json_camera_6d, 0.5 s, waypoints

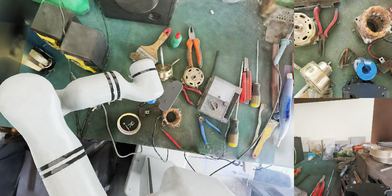R 591 23 553, 5 -95 31, 100 6 1, 64. L -9 -32 683, -2 5 100, -54 84 -5, 15. Camera 692, 2 -4 -100
{"right": {"position": [0.591, 0.023, 0.553], "rotation": [0.027, -0.309, -0.951, 0.998, 0.058, 0.010], "gripper": 0.064}, "left": {"position": [-0.009, -0.032, 0.683], "rotation": [0.842, 0.539, -0.012, -0.539, 0.841, -0.048], "gripper": 0.015}}

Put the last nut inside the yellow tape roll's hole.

{"right": {"position": [0.591, 0.023, 0.553], "rotation": [0.027, -0.309, -0.951, 0.998, 0.058, 0.010], "gripper": 0.064}, "left": {"position": [-0.013, -0.022, 0.675], "rotation": [0.836, 0.548, -0.005, -0.548, 0.835, -0.058], "gripper": 0.000}}
